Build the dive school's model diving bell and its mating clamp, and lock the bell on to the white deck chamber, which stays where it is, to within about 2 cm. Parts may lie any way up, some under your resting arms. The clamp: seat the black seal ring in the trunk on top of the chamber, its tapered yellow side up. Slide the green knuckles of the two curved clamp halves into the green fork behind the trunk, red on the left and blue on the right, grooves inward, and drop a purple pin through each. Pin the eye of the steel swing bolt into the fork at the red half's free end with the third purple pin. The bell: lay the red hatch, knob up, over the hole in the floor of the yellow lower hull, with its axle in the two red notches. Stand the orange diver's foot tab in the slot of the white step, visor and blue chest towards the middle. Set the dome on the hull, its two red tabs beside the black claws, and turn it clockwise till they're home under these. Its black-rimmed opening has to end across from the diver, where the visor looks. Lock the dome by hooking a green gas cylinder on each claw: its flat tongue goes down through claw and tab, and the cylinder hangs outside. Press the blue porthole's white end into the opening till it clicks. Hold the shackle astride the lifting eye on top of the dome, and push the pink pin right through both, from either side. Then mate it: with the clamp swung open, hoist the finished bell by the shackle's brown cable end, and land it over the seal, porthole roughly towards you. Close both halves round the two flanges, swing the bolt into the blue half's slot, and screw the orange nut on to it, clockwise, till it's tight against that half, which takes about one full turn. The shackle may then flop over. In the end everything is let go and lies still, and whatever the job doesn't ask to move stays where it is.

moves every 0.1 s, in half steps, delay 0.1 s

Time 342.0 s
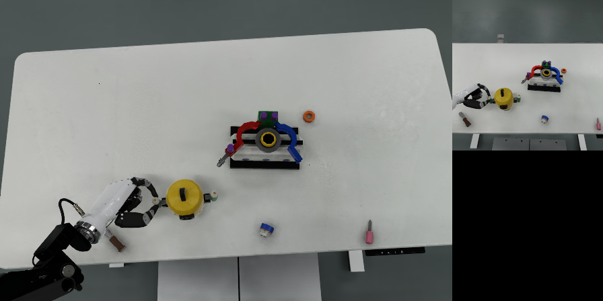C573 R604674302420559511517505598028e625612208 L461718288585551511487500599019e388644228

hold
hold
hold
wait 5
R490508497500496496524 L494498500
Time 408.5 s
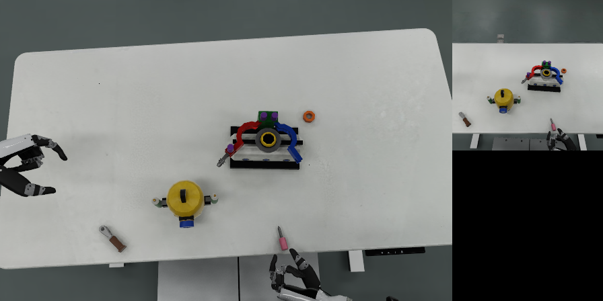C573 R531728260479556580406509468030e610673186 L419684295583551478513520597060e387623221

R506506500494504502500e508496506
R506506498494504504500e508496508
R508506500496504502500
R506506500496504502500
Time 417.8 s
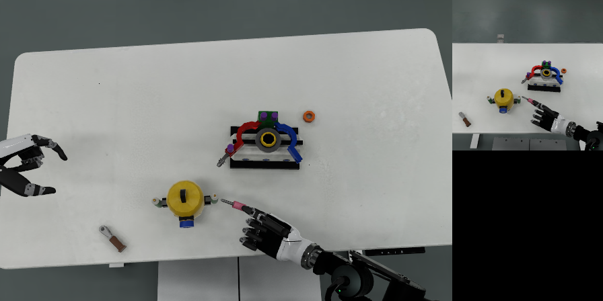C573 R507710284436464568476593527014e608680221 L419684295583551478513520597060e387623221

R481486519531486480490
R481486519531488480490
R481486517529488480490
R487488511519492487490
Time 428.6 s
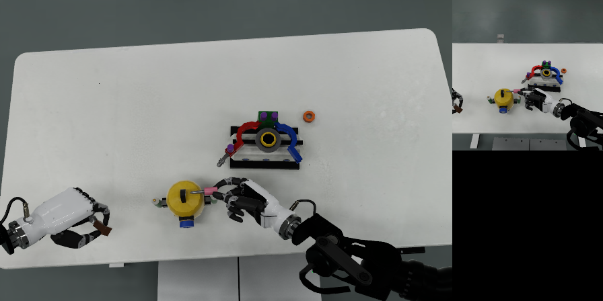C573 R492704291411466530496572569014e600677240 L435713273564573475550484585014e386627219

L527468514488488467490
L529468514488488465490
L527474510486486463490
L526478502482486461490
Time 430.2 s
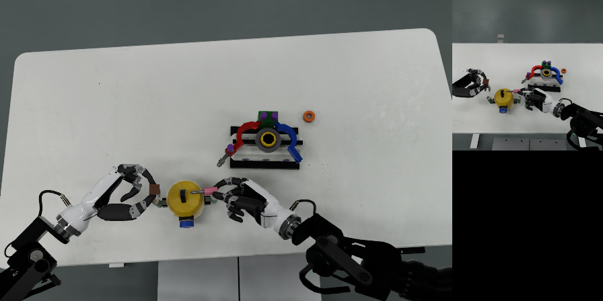C573 R492704291411466530496572569014e600677240 L467685288598482502497491600014e389661208

L540488502495496484490
L532490504497496488490
L526492504497496490490
L518494501498498494490
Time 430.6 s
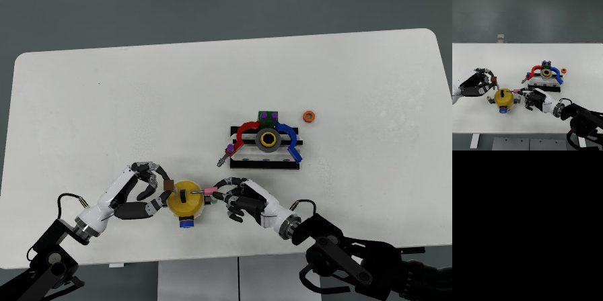C573 R492704291411466530496572569014e600677240 L473683289596474505493494600014e392666208

L514502499e514522493
L512510501498500496490e517526491
L510514501496498494490
L510514499
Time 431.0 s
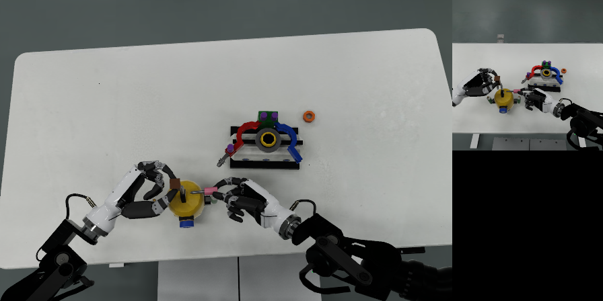C573 R492704291411466530496572569014e600677240 L476684289595470507492496600014e395670207

L510514499498498496490
L506510498
L502506498
L500504498
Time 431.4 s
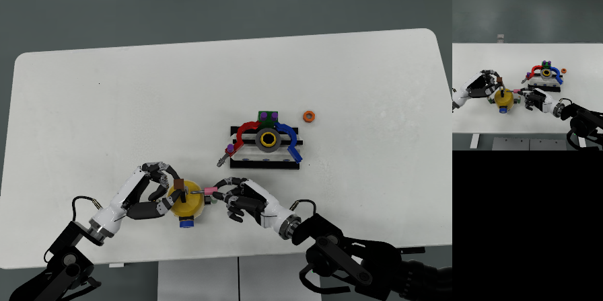C573 R492704291411466530496572569014e600677240 L477685289595468508491496600014e396673207

L500504498
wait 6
L498500500500502502490
L496500498500502504490
L498500500
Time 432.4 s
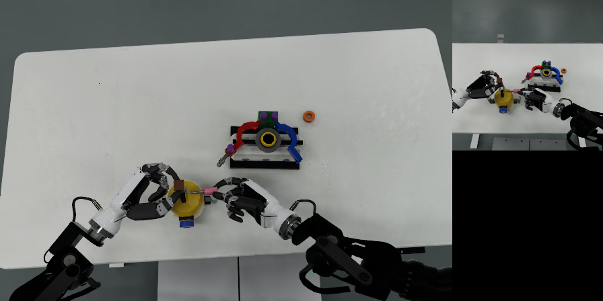C573 R492704291411466530496572569014e600677240 L477686289595469507491497600014e396672207

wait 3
L498498502
L498500502
L500506500
L500512500
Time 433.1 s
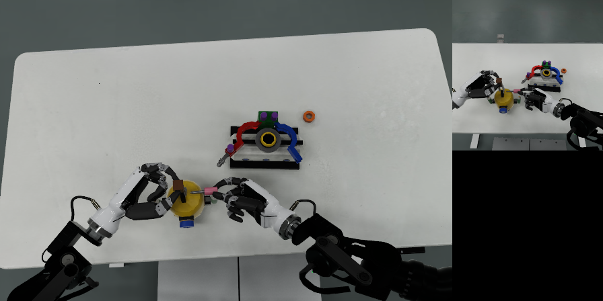C573 R492704291411466530496572569014e600677240 L477686289595470507491496600014e396672207

L500516498
L500516498
L502510498
L502506500
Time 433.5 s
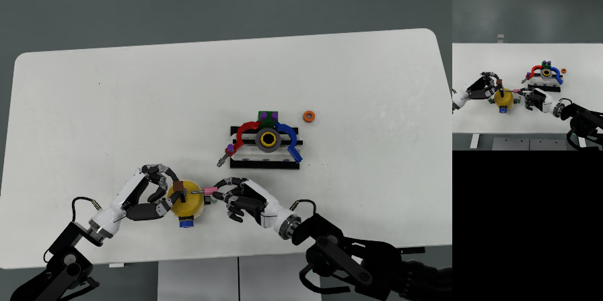C573 R492704291411466530496572569014e600677240 L476689289595470507491496600014e396673207

hold
hold
hold
L502506498
L500512498
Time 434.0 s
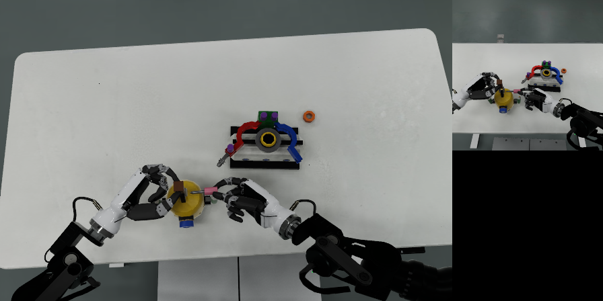C573 R492704291411466530496572569014e600677240 L477689289595470507492496600014e397673207

L500516498
L500510500
hold
hold
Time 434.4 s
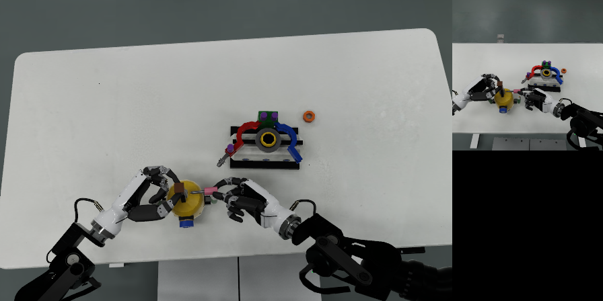C573 R492704291411466530496572569014e600677240 L477691289595470507492496600014e397674207

hold
hold
L500500500496500500490
L500500500494500498490
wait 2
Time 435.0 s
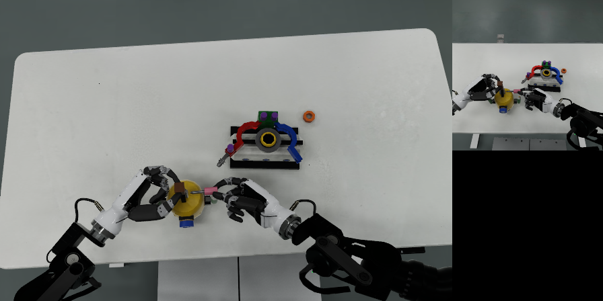C573 R492704291411466530496572569014e600677240 L477691289595469507492498600014e397674207

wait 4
R498502500
R496504498500500498490
R498504498
hold
hold
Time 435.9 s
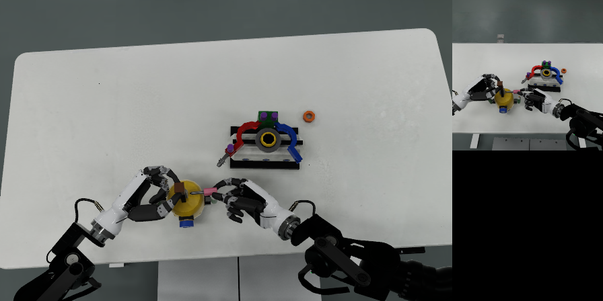C573 R492704291411466530496572569014e600677240 L477691289595469508492499600014e397674207

hold
R498498500
R496500500
R494500500
R492500500
R492500500
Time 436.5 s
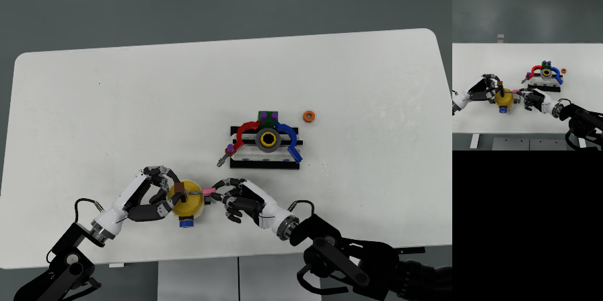C573 R491704290411466530496572569014e599678240 L477691289595469508492499600014e397674207

R494502500e492512492
R496502500e493512490
R494504498
R492502500
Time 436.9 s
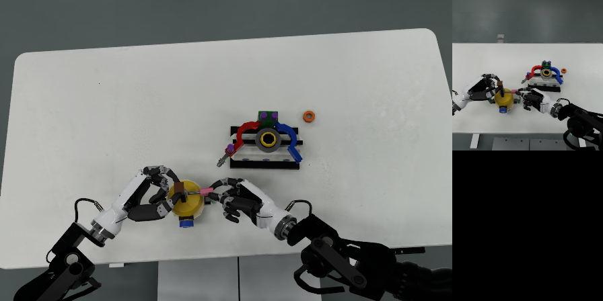C573 R490704290411466530496572570014e598679239 L477691289595469508492499600014e397674207

R494502500
R496500500
R494500500
R492500500e490512491
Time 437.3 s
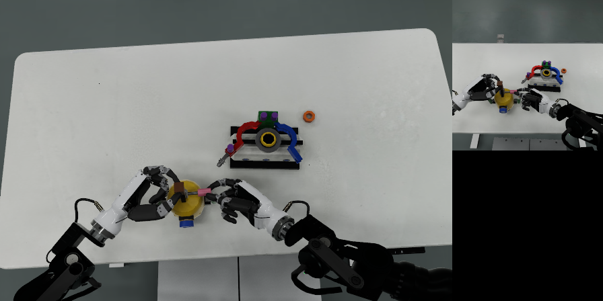C573 R489704290411466530496572569014e597680239 L477691289595469508492499600014e397674207

R494500500e491512489
hold
hold
hold
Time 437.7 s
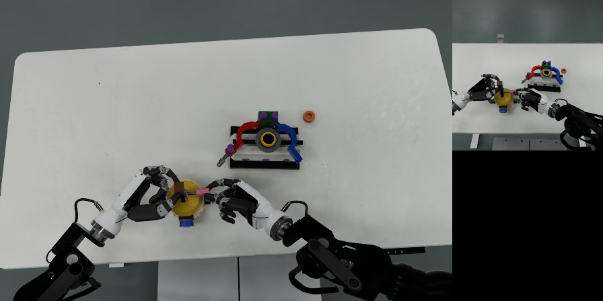C573 R488704290411467530496572569014e596681238 L476691289595470508492499600014e397674207

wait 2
R496500502
R492500500
R492500500
R492500500
R492500502e490512491
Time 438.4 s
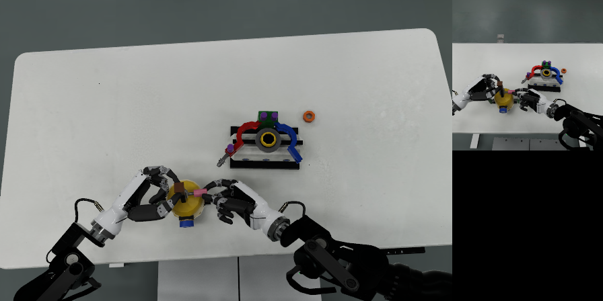C573 R487704290411466530496572569014e595682238 L477691289595470508492499600014e397674207

R492500502e489514489
R496500500
R496500500
R494500500
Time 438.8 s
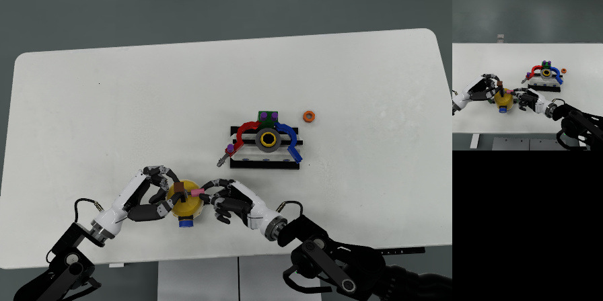C573 R485704290411466530496572569014e593684237 L476691289595470508491499600014e397674207

R492500500
R492500500
R492500500e490510491
R492500500e489512489
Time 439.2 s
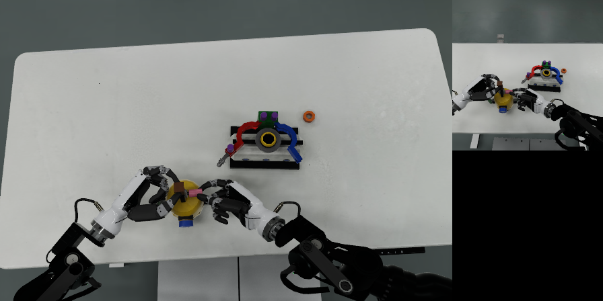C573 R484704290411467530496572570014e592684237 L476691289595470508491499600014e397674207

R494500500
hold
hold
hold
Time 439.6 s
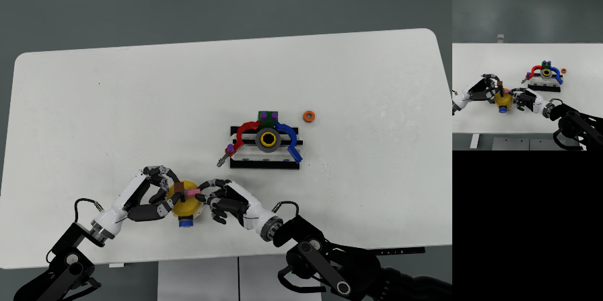C573 R483704290411466530496572569014e591686236 L476691289595470508491499600014e397674207

hold
R498500500500502502521
R498500500500502502521
R498500500500500500514
R502502500500500498505
hold
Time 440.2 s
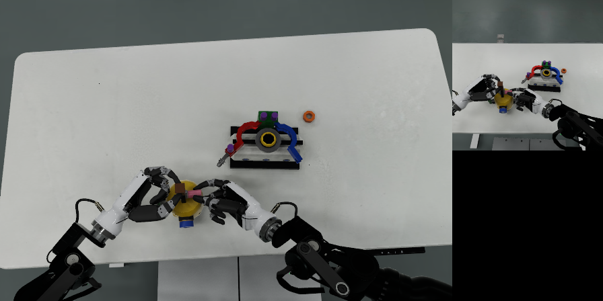C573 R483704290411466530496572569025e591686235 L477691289595469507492499600014e397674207

hold
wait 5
R510504497
R520508493
R529512490
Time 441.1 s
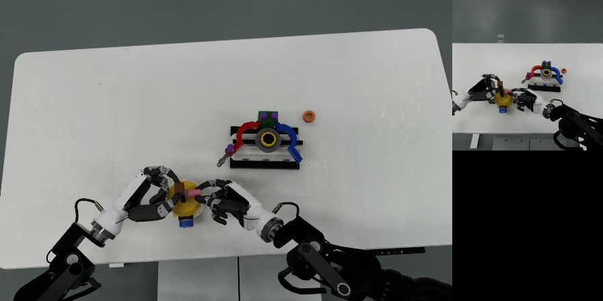C573 R485705289411466530496572570025e592685235 L477691289595469508492499600014e397674207

R529512490
R522510493
R522504497e513500479 Le509510490
R526498502500500498500e517498481 Le509510489
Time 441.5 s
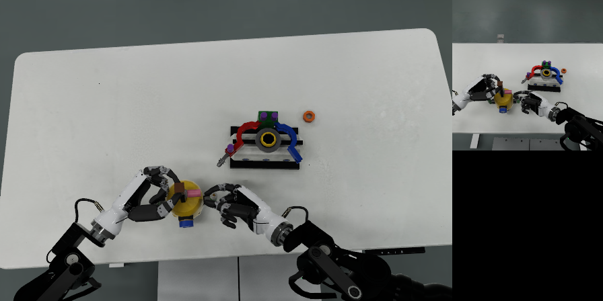C573 R489706288411466530497572570025e596685232 L477691289595470508492499600014e397674207

R530500498
R530496500500498496500
R532498500
R532496502502500496500
